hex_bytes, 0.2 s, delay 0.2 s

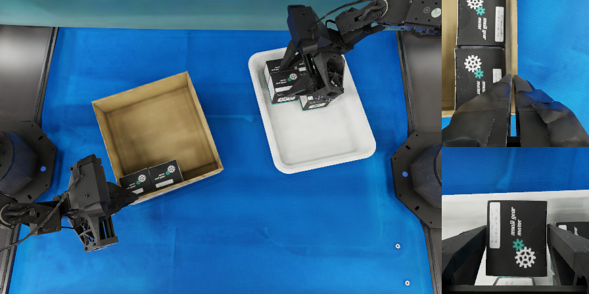R 131 575 307, -56 82 -13, -17 4 98, 47. L -172 600 76, 64 75 19, 30 -1 -95, 0. Camera 687, -1 96 28, 100 1 0

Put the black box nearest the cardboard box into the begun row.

9F07389858348007AF60A8008008007F47FC7F7FFF
